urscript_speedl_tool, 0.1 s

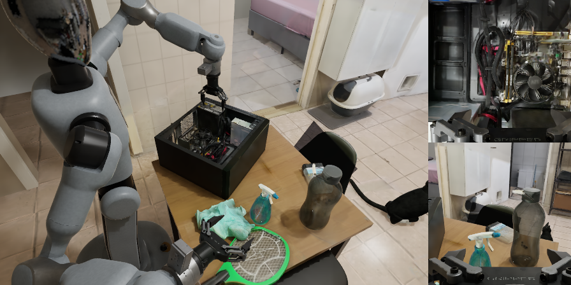R 67 654 397, 65 28 70, 74 -3 -67, 102. L -5 718 1062, 1 100 -4, -86 3 51, 102. Camera 973, 0 66 75, 100 0 0

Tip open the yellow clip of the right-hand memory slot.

speedl(in_tool([0.000, 0.000, 0.000, 0.00, 0.00, 0.00]), a=5) # right
rq_move(0) # right
speedl(in_tool([-0.009, 0.001, -0.007, -0.04, -0.04, 0.00]), a=5) # left
rq_move(0) # left
